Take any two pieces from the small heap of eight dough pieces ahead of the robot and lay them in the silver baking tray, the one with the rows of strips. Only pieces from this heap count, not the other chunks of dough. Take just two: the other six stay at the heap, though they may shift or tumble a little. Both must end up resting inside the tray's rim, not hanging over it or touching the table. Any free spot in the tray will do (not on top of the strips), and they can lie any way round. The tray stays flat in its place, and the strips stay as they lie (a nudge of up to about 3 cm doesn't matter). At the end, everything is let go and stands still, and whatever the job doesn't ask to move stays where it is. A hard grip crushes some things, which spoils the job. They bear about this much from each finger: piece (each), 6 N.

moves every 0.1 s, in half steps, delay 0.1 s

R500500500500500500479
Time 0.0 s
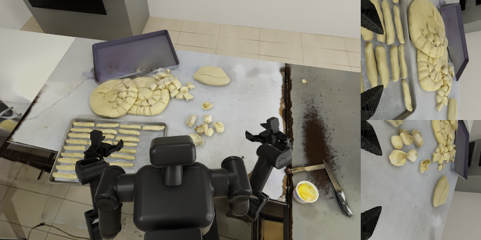C559 R593774403465559573590500543095e567767297 L400777391517560578598501478095e412764271

R500498500500500500479
R500498500500500500482e516494488
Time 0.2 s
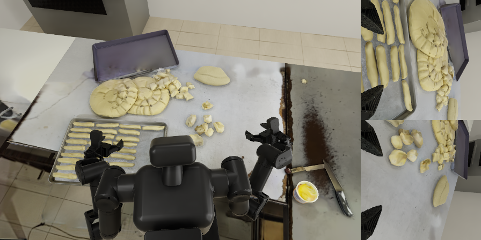C559 R593774403465559573590500543087e567767296 L400777391517560578598501478095e412764271

R500498500500500500491e516494488
hold
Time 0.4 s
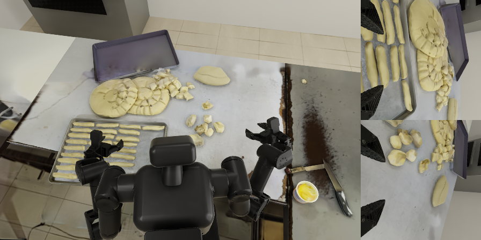C559 R593774403465558574591500543075e568766296 L400777391517560578598501478095e412764271

hold
hold
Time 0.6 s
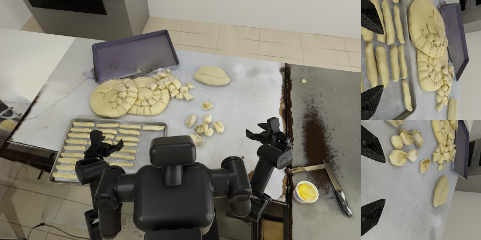C559 R593774403465559573590500543074e568766295 L400777391517560578598501478095e412764271

R493500508500498500500e503500503
R479502521502492501500e505500512
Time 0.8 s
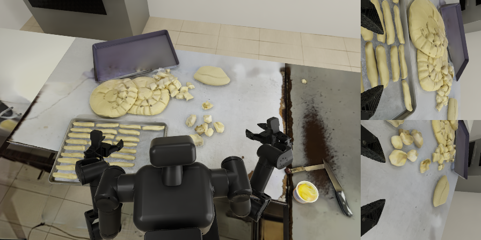C559 R593774403465559573590500543074e568766295 L400777391517560578598501478095e412764271

R456504541503484503500e506500527
R433506558503476503500e508500542
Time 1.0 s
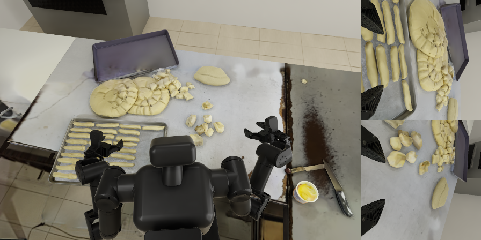C559 R590775406462558572589500546074e569766297 L400777391517560578598501478095e412764271

R410506572503468503500e511498557
R392504581504462501500e511494569
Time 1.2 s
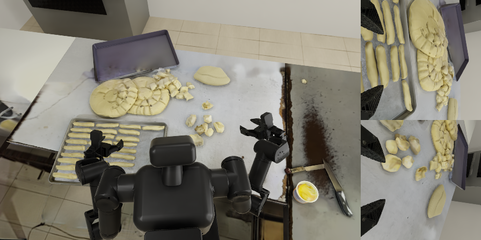C559 R582775412455557569584500554074e569766302 L400777391517560578598501478095e412764271

R376504583503458500500e512490577
R365504581501454496500e513484586
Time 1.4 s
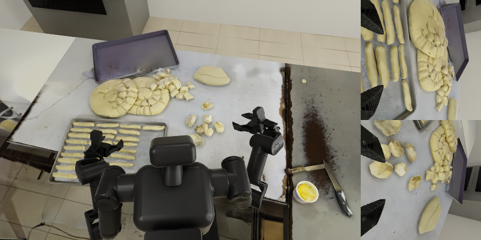C559 R570776420446556563575500566074e570765308 L400777391517560578598501478095e412764271

R361506573502450491500e514478590
R362510563502450489500e514472590
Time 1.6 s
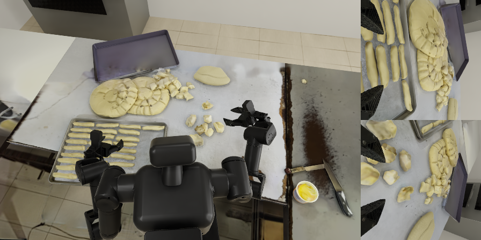C559 R556777427437557553563498578074e571764317 L400777391517560578598501478095e412764271

R373520551500450484500e514466590
R388526540499450480500e514458590
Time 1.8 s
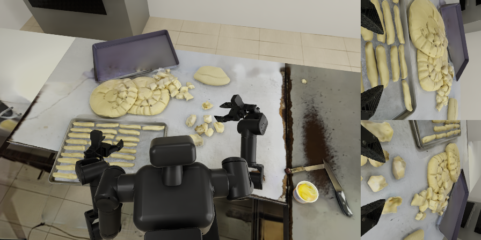C559 R542779433431560541548495588074e573761326 L400777391517560578598501478095e412764271

R410534527497454476500e515452585
R435540520495458472500e513450578
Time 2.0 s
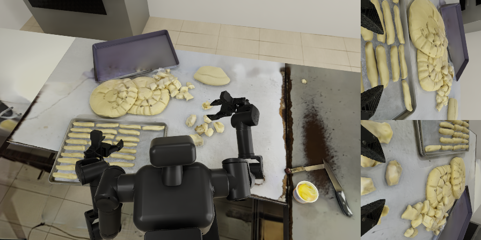C559 R531782436429565528531492595074e574757334 L400777391517560578598501478095e412764271

R464546514495462469500e513446573
R491548511495468466500e515444564
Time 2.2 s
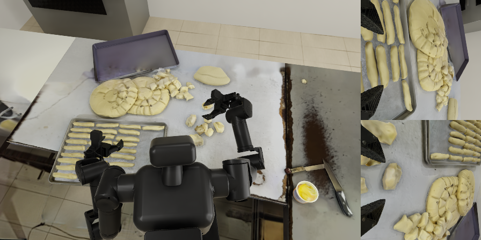C559 R524787437433572517515492598074e575752342 L400777391517560578598501478095e412764271

R519550509495474466500e516444557
R540546509494478468500e515446550
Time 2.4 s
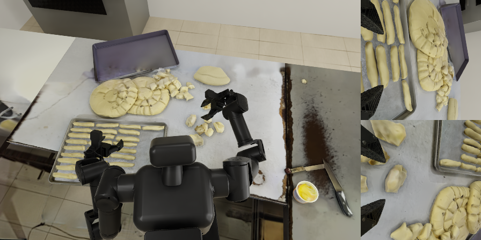C559 R523793437441580508503492600074e576747348 L400777391517560578598501478095e412764271

R557540511494482471500e514448542
R563530510494486473500e512452535
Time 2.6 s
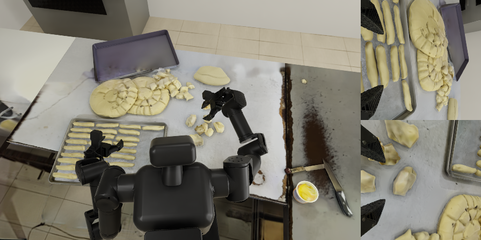C559 R527798438450586501494495600074e577742352 L400777391517560578598501478095e412764271

R567524508496492475500e512460526
R563516507497496479500e511468518
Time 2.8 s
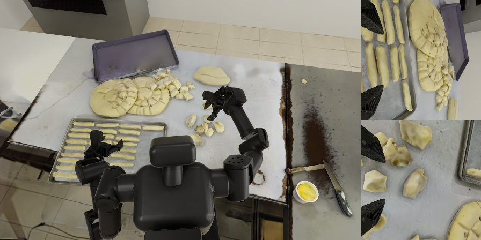C559 R533801439458591497488497599074e578738356 L400777391517560578598501478095e412764271

R551512505498498485500e511476512
R534506503498498493500e506484508
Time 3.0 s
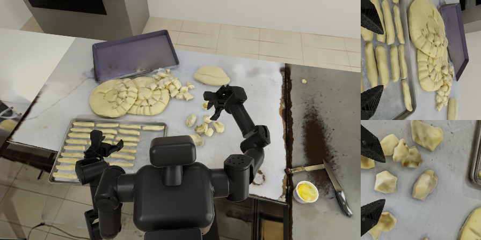C559 R539802439464593496486499599074e579735357 L400777391517560578598501478095e412764271

R516502503e503492503
R507500501
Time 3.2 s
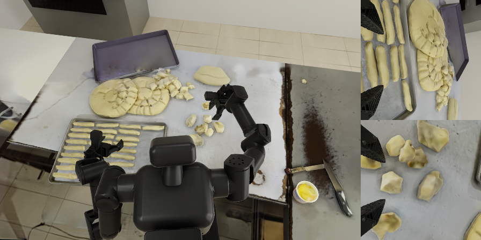C559 R541803439466594495485500599074e579733358 L400777391517560578598501478095e412764271

hold
hold
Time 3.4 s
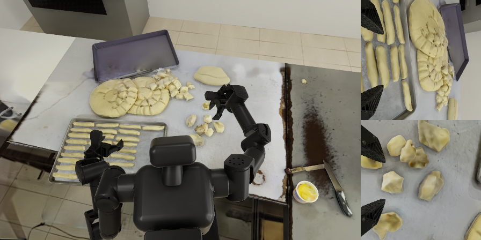C559 R541803439466594495485500599074e579733358 L400777391517560578598501478095e412764271

hold
hold
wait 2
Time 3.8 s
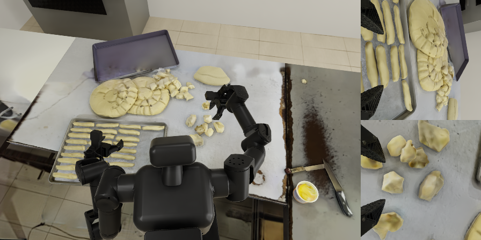C559 R542803439466594495485500599074e580733358 L400777391517560578598501478095e412764271

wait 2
R497510500500516500500
R494516500500530500500
R491524498498520499495
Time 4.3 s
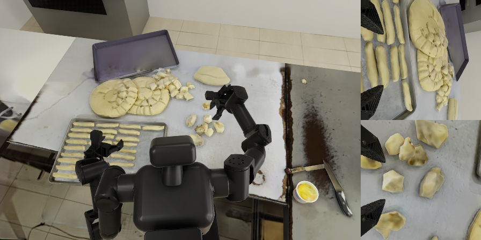C559 R541804440466594498494500600074e580734357 L400777391517560578598501478095e412764271

R490526499500508500495
R489528501500506500495
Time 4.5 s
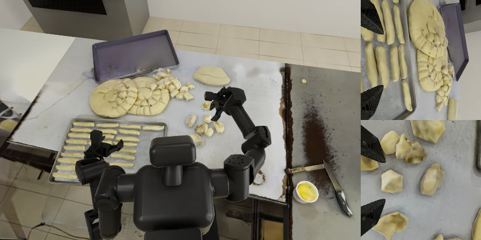C559 R541806440466594500499500600072e580736356 L400777391517560578598501478095e412764271

R489530498
R489530498500504500500
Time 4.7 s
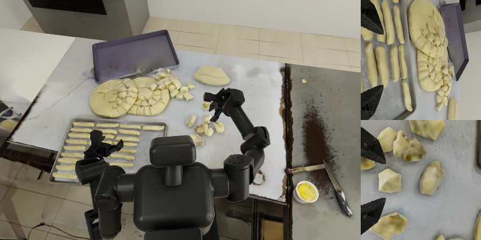C559 R540808440466594501501500600069e579737356 L400777391517560578598501478095e412764271

R489532498500506500500
R494522498
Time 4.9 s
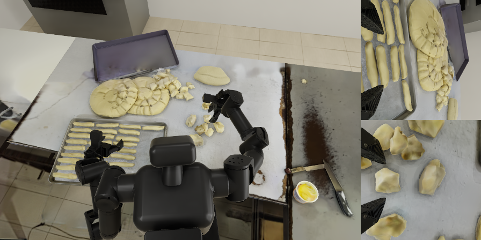C559 R538811440466594502503500600069e578738356 L400777391517560578598501478095e412764271

R493520499498500499495
R493524502500500500495
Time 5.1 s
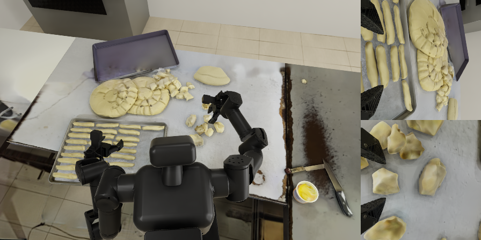C559 R538814440466594501504500600068e577739355 L400777391517560578598501478095e412764271

R490520502500500500495
R493514499500500500495
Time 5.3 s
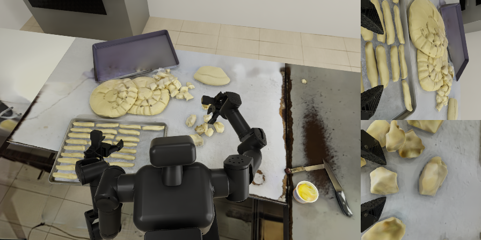C559 R537816440466594502504500600065e576739356 L400777391517560578598501478095e412764271

R496508499500500500495
R498504499500500500495
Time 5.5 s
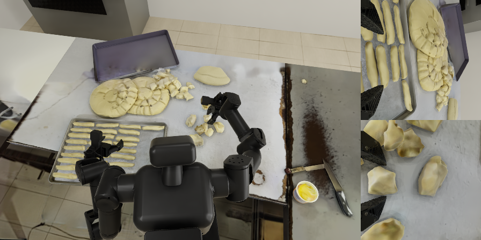C559 R537817440466594502504500600063e575740356 L400777391517560578598501478095e412764271

R500502500500500500495
R500502500500500500495
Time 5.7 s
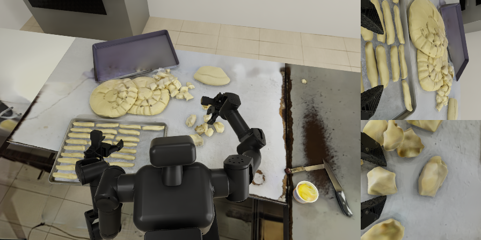C559 R536817440466594502505500600060e575740356 L400777391517560578598501478095e412764271

R500502500500500500495
R500502500498500499495
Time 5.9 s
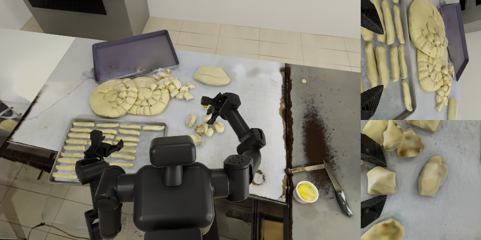C559 R537817440466594502505500600057e575740356 L400777391517560578598501478095e412764271

R500500500498500499495
R500500500500500500495
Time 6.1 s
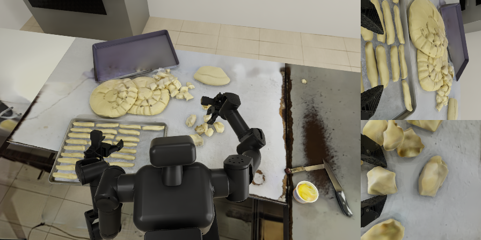C559 R537817440466594501505500600056e575740356 L400777391517560578598501478095e412764271

R500500500500500500495
R499500502500500500508
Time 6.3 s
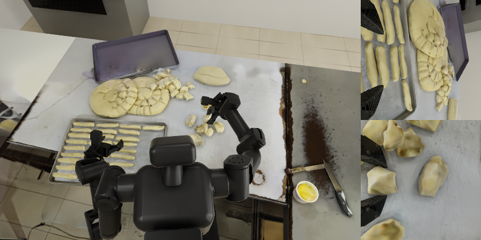C559 R537817440466594501505500600054e575740356 L400777391517560578598501478095e412764271

hold
R500488500
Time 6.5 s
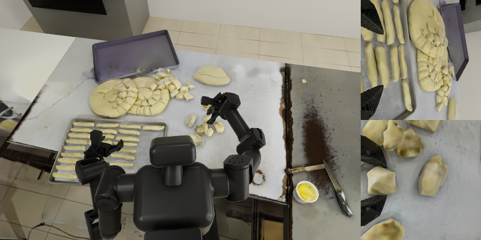C559 R537817440466594501505500600054e575740356 L400777391517560578598501478095e412764271

R500476500
R499480502
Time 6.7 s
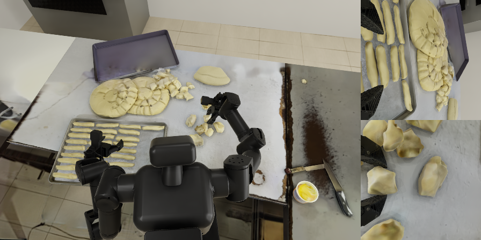C559 R536816439466594501505501600054e575740356 L400777391517560578598501478095e412764271

R502478504
R502470504
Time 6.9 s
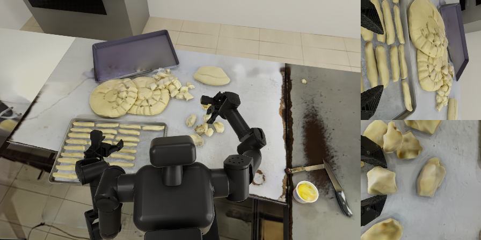C559 R536815439466594501504501600054e576739356 L400777391517560578598501478095e412764271

R503462505
R500462506
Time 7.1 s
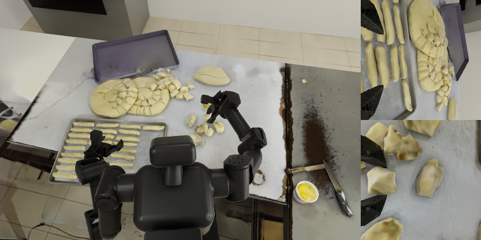C559 R536812439466594501504501600054e577739356 L400777391517560578598501478095e412764271

R500464506
R500464506
